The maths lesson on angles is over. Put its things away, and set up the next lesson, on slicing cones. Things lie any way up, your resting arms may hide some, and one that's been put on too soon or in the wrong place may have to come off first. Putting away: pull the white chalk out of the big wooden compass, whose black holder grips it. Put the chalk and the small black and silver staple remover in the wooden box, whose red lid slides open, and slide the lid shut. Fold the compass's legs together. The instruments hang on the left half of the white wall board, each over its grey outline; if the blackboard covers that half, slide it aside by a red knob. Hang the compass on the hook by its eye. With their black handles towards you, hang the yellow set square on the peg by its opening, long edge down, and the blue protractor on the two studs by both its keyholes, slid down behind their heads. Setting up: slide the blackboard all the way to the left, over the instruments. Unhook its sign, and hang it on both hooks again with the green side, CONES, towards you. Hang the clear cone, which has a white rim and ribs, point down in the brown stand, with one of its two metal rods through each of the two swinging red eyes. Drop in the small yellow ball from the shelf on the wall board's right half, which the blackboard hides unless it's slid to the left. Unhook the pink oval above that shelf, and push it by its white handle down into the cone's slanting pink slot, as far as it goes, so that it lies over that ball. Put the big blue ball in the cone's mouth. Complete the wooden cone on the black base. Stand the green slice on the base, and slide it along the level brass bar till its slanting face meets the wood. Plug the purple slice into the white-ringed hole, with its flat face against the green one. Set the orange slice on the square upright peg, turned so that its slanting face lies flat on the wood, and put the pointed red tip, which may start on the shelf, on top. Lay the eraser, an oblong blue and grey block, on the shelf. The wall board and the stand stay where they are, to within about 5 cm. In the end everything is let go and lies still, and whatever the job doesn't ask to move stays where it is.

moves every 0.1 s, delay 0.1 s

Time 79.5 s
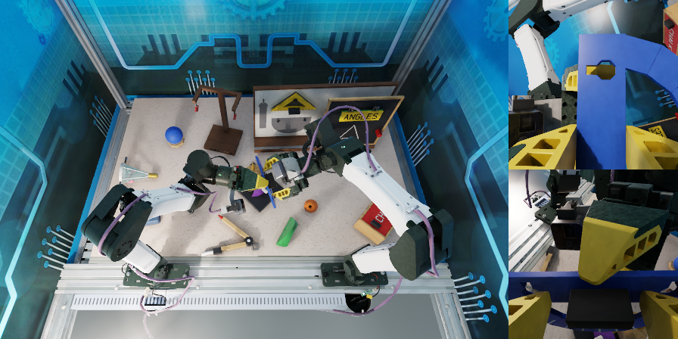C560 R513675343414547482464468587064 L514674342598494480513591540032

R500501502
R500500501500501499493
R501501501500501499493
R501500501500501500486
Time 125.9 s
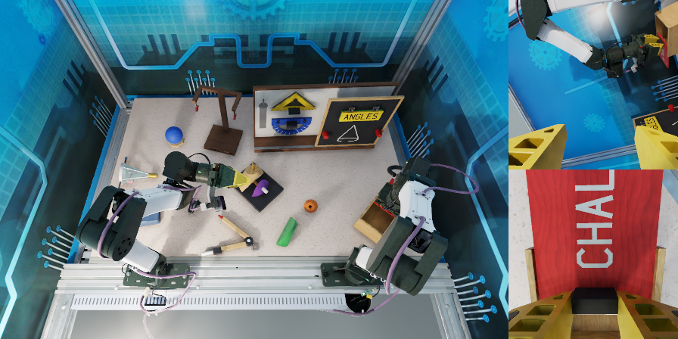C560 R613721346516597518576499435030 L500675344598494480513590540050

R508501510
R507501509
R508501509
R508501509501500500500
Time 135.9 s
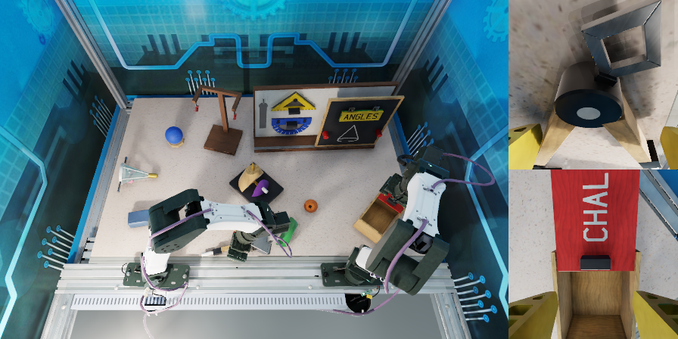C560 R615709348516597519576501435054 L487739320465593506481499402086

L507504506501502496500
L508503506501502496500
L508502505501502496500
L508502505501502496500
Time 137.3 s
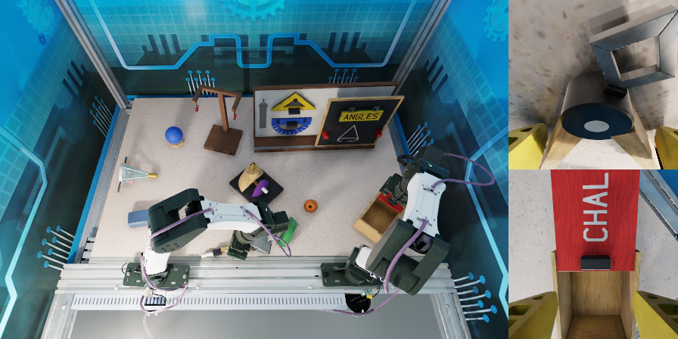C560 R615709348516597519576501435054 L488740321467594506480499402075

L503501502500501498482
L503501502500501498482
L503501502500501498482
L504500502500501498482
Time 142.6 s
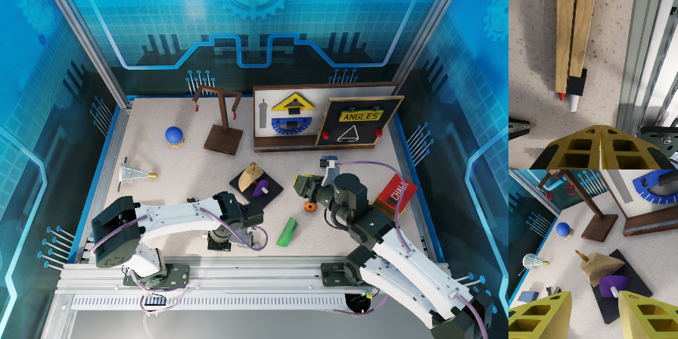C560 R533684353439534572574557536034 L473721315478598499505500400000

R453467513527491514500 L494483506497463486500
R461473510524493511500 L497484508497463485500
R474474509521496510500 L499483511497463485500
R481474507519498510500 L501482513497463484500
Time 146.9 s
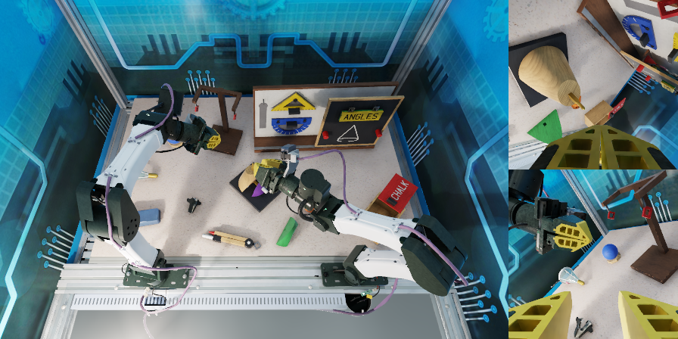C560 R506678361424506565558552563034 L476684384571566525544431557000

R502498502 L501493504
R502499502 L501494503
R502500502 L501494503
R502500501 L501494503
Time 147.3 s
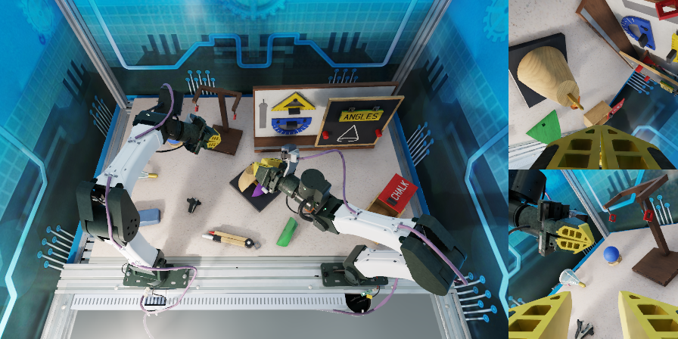C560 R506678361424505565557552563034 L476684384571565526544430557000

R502500501 L501494503
R502500501 L501494503
R509508504499503493500 L503499492501506501500
R515516506499504486500 L504504481501512504500
R522517509501506478500 L505508474503521508540
R528515512503507474500 L506512470505527510540
R535508516504507471500 L506515469507531513535
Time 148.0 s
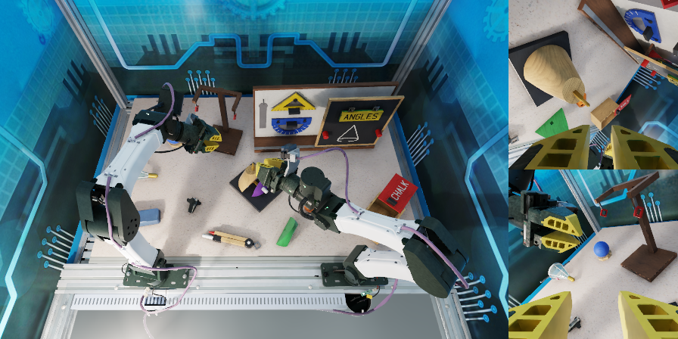C560 R508680363427512567564544563034 L476684382571567522551430551027

R539506519505508469500 L506520466508534515511
R541505519503508469500 L505521464508536516505
R540505517502507469500 L503521464508537517500
R536506514500506473500 L503522462507537517500
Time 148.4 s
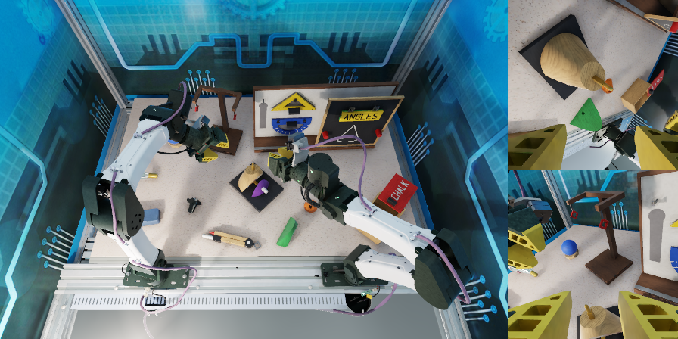C560 R518677370437522574578521560034 L479687375568573507570433526049

R532506511499505477500 L503522461507538518500
R525507506498504484500 L502522459506538518500
R519506503498503488500 L501521460506538518500
R513507500498502492500 L499521460506537518500
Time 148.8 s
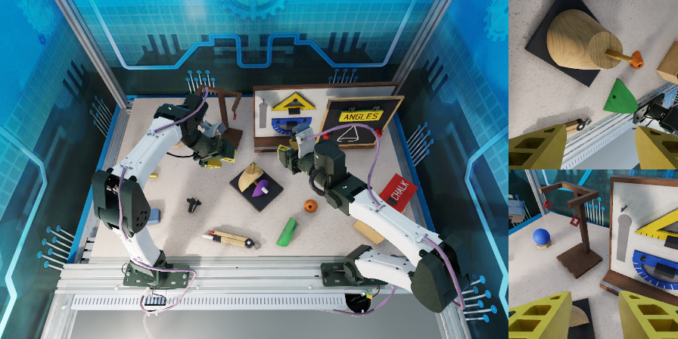C560 R526676376445531578583504556034 L483692367558581492581442494049

R510505498498502495500 L498521461506537519500
R508505498498502497500 L497521462506537520500
R508504498498502498500 L496521463506537520500
R508503498498502498500 L494523462505537521500
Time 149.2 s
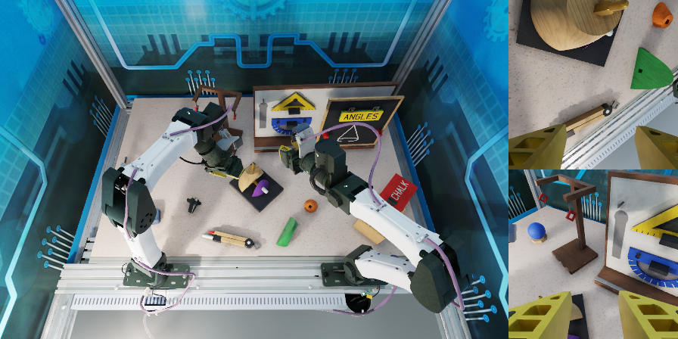C560 R527676376446533578583501556034 L487697357542589482580454461049

R508503498498502498500 L491524461505537521500
R508503498498502498500 L490524461505537522500
R507502498498502498500 L489524462505536522500
R507502498498502499500 L487525462505536523500
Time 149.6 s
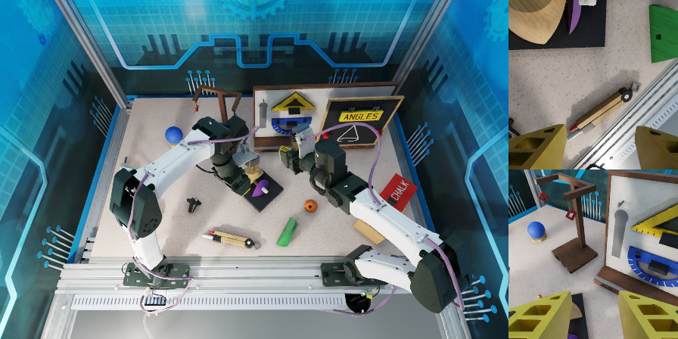C560 R527677376447534578583501556034 L491701348524595480566469431049

R506501499 L486526463505536524500
R506499499 L485525464505536525500
R505499499 L485523466506536525500
R505499498 L484522467506536525500
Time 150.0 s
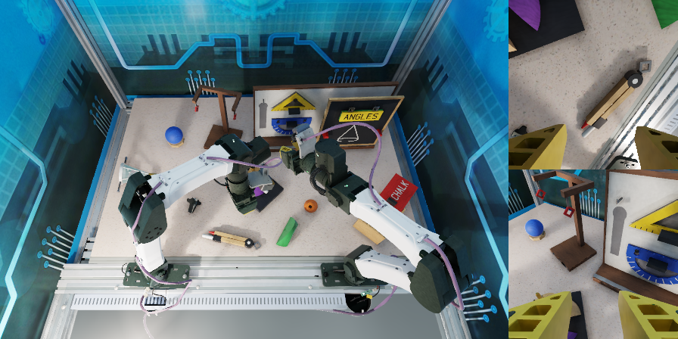C560 R527677376447534578583501556034 L495706338504599484542484411049

R504499498 L483521468507536525500
R504499498 L483520469507535524500
R504499498 L483519470507534524500
R504499498 L482516475506530522500
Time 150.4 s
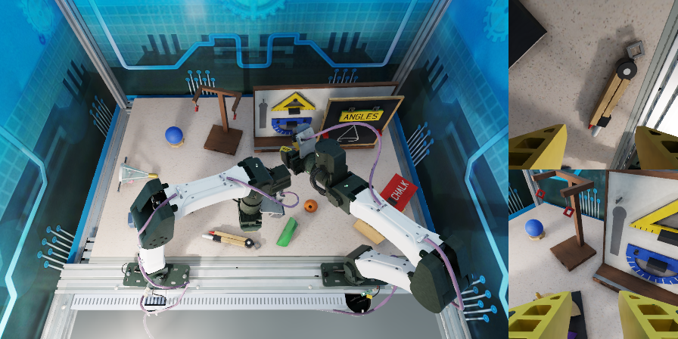C560 R527677376447535578583501556034 L498711329490599492515494401049

R504499498 L482514479506526521500
R504499498 L482513487506520517500
R503499499 L485512492506517514500
R502500500 L479518496505512513500
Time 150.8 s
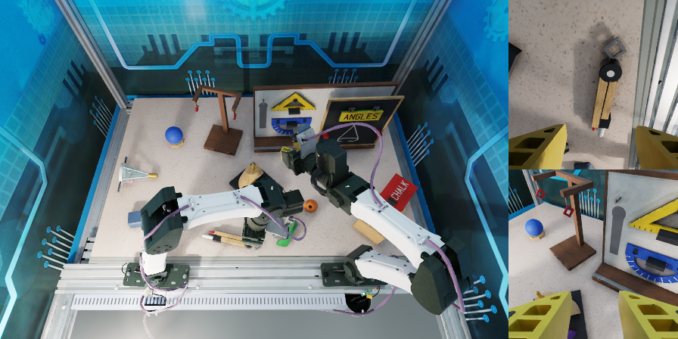C560 R528677375448535578583501556034 L501715322480598501491499400049

L476525499504509513500
L473525500503507513500
L475520501502506512500
L479513501502506510500
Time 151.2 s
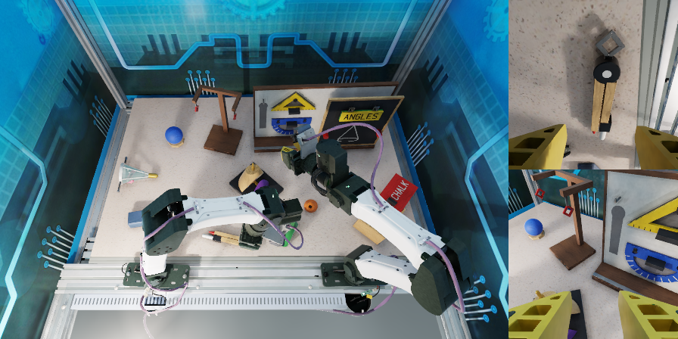C560 R528677375448535578583501556034 L498721320475597504485500401050

L481508502502506509500
L481505501502505510500
L482504501502505510500
L481503501502505510500
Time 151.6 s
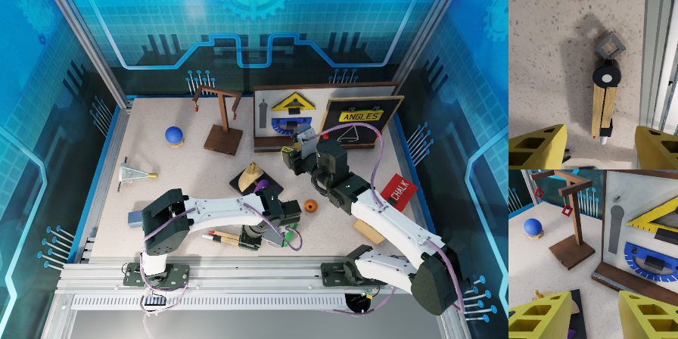C560 R528677375448535578583500555034 L498722320475597504484500401050

L481503501502505510500
L481503501502505510500
L481503500502505510500
L481503500503505510500
L482503500502504509500
L483502500501503509500
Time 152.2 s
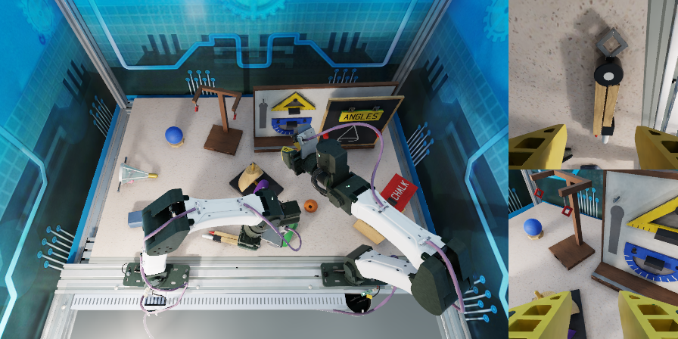C560 R528677375448535578583500555034 L497723321474596505483501401050

L484502499501503508500
L485502499501503508500
L485502499501503508500
L485501499501503508500
L485501499501503508500
L485502499501503508500
L485502499501503508500
L485502499501503508500
L485502499501503508500
L485502499501503508500
L486501499501503507500
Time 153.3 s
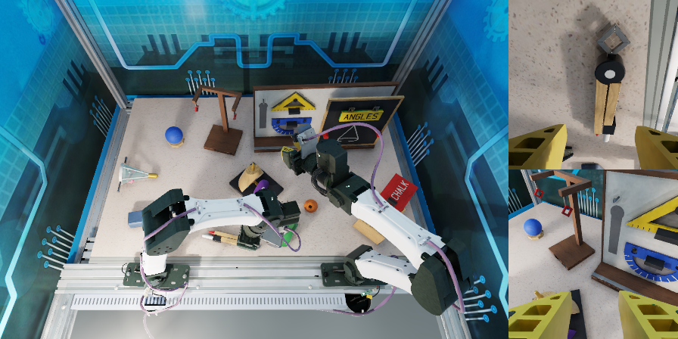C560 R528677375448535578583501555034 L496723321473596506482501402050

L489500498500502506500
L492499498500502505500
L494498498499501504500
L494498498499501503500
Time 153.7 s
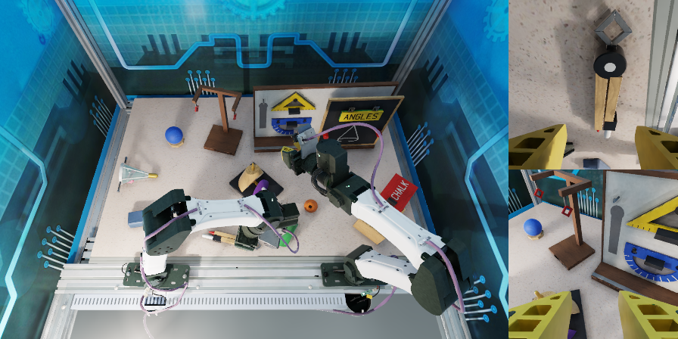C560 R528677375448535578583501555034 L494724321469595507481501402050

L495498498
L496498498
L496498498
L496498498
L496497498
L496497498
L496498498
L497498498
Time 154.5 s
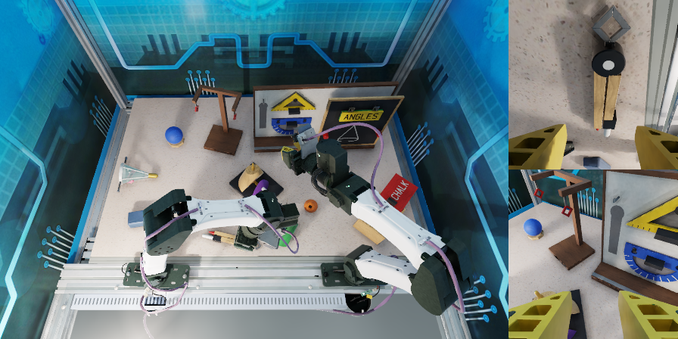C560 R528677375448535578583501555034 L494724321468595507480501402050

L497498498
L497498498
L497498498
L497498498
L498498499
L498498499
hold
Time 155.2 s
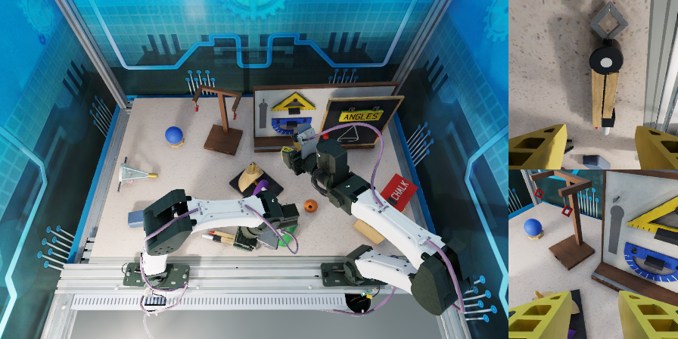C560 R528677375448535578583501555034 L493723321467594507480500402050

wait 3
L503506502501500498500
L505512504502501496500
L500523504502501496500
L499530505502501496500
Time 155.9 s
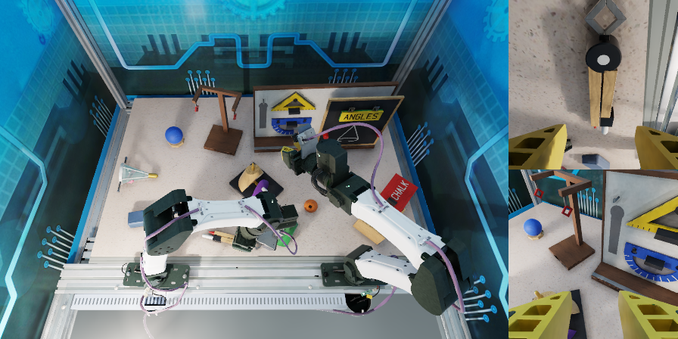C560 R528677375448535578583501555034 L491725320466594506480499402050

L502524506502501495500
L505521507502501494500
L505519507502501494500
L501519506502500495500
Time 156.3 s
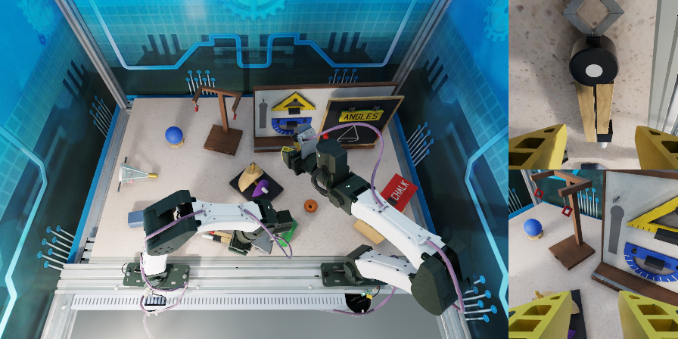C560 R528677375448535578583501555034 L488732319465593507477499403050

L502516506502500495500
L504514507502499495500
L505512508503499494500
L505512508502499495500
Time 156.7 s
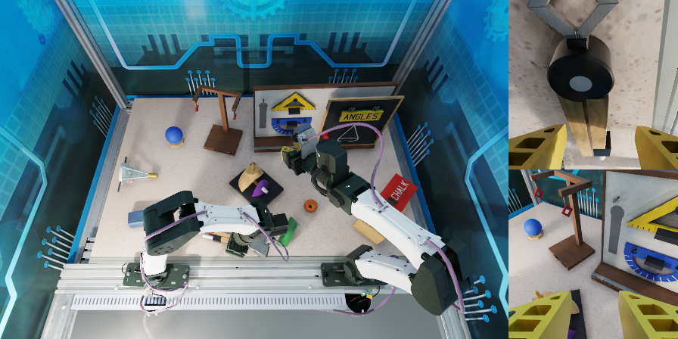C560 R528677375448535578583501555034 L486736319465593507476498403050

L504509508502499495500
L504508508502498495500
L502509507502498496500
L502508507502498496500
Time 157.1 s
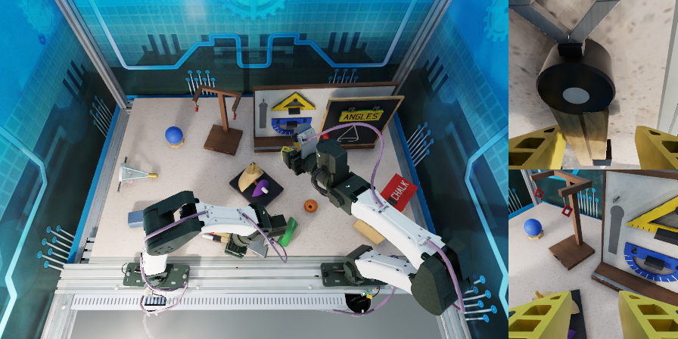C560 R528677375448535578583501555034 L485739319465594507476499403050

L504506507502498496500
L506504508502498496500
L506503508502498496500
L506503507502498496500
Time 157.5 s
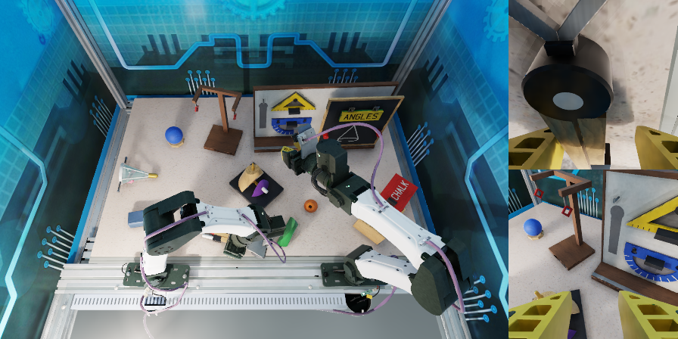C560 R528677375448535578583501555034 L484740319465593508476499403050

L506503507502498496500
L506503507502498496500
L506503507502498496500
L506503507502498496500
L504502506501498497500
L503501504
L502501502
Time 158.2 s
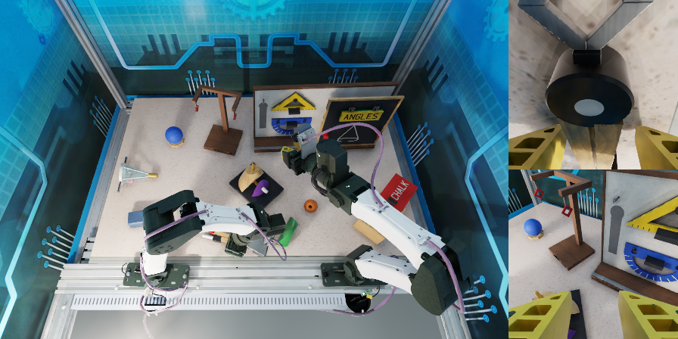C560 R528677375448535578583501555034 L485740320467594508477501403050

hold
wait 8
L501500501500500499491
L501500501500500499491
L501500501500500499482
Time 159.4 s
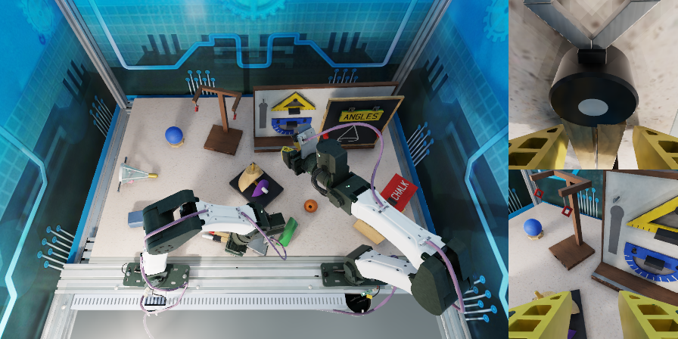C560 R528677375448535578583501555034 L485740320468594508478501403044

L501500500501501499482
L501500500501501499482
L501500500501501500483
L501500500500501500483
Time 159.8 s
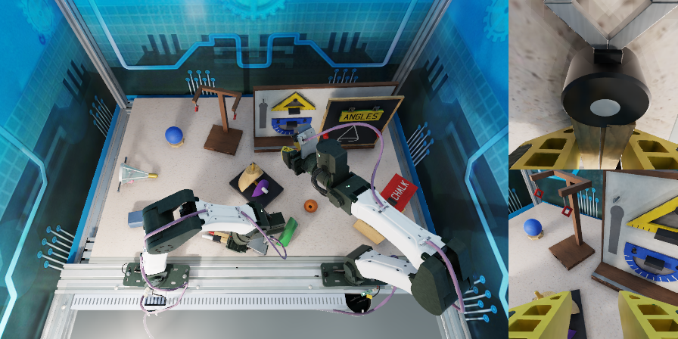C560 R528677375448535578583501555034 L486740321468594508478501402026

L501500500501501500491
L501500500501501500491
L501500500501501499491
hold
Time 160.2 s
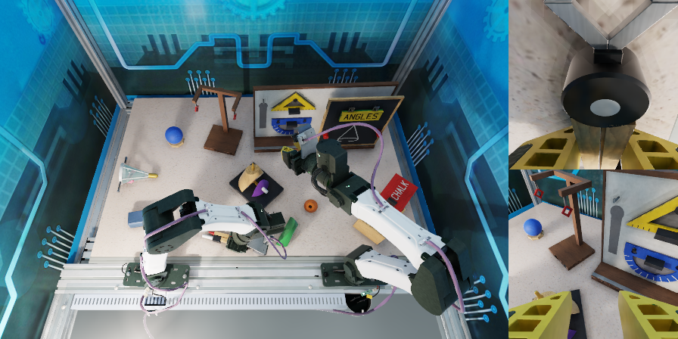C560 R528677375448535578583501555034 L486740321468594508478501402026

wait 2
L497492498500501502490
L492483497499501504490
L495475498499501503490
L498467499500501501490
L501465500
L503467500501500498490
L500474499
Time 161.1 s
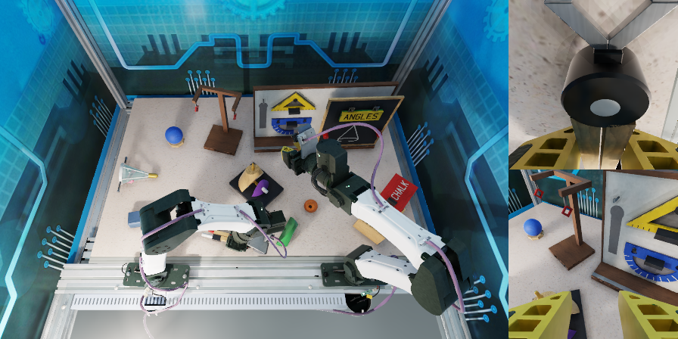C560 R528677375448535578583501555034 L486736321468594508478501403026

L497480498
L497482498
L498483498
L498483499
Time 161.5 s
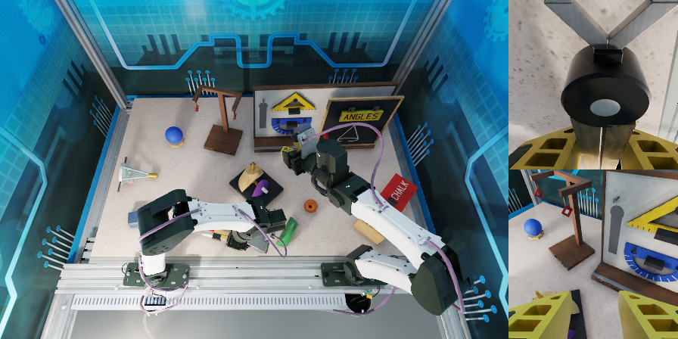C560 R528677375448535578583501555034 L486735321468595508478501403026

L499483499
L499483499
L499483499
L499483499
L499483499
L498485499
L497490498
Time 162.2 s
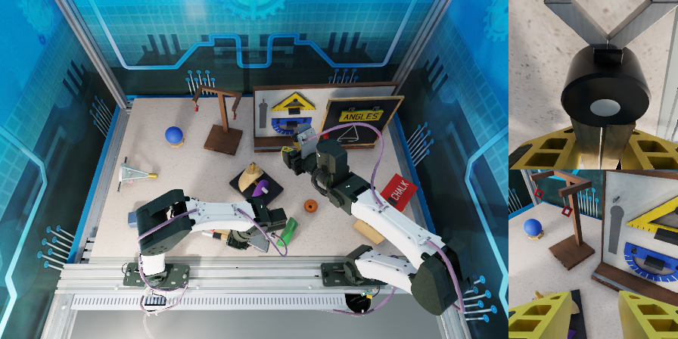C560 R528677375448535578583501555034 L487732321469595509478502403026

L496496498
L497499498
L498499499
L498499499
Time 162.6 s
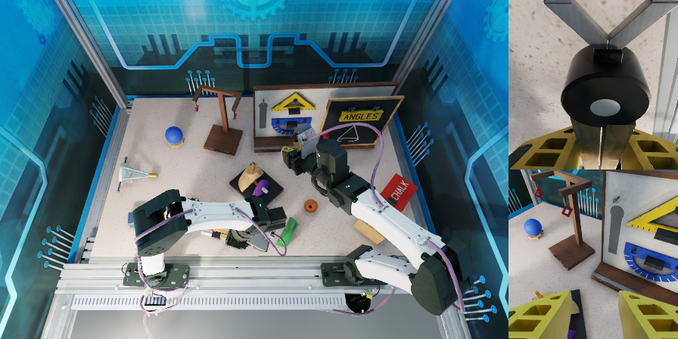C560 R528677375448535578583501555034 L486731321469595509478501403026

L499499499
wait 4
R504499492498500500500 L497495499498496499490
R507498484496499499500 L495491500497492498490
R510489472495497501500 L492480511497483494490
R510482464494495504500 L491470520497475490490
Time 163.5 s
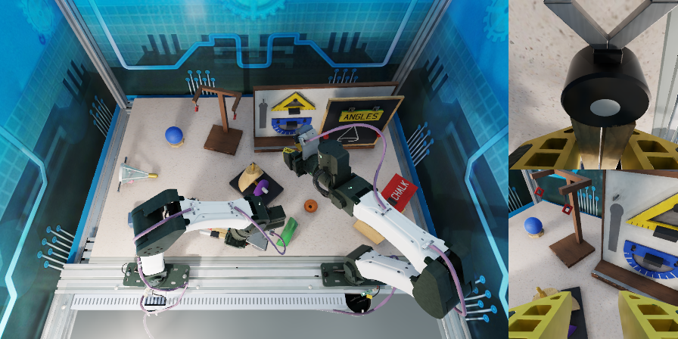C560 R529677374448536578583501555034 L485730321468594508479501402026

R510473454495493508500 L492462528497469486490
R509470447496492510500 L493459529497466484490
R508483446495491511500 L495461528496465484490
R507496448494491511500 L496463526495464484490
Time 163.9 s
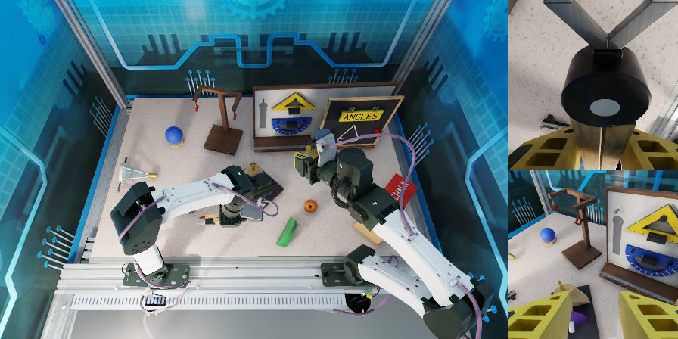C560 R536664361444529578582507557034 L481716334481598502511505401026

R499507457494490510500 L499465525494464484490
R494516465494490509500 L502466524493463483490
R489517478496490509500 L505470523492463482490
R485514487499491510500 L508475524490463482490
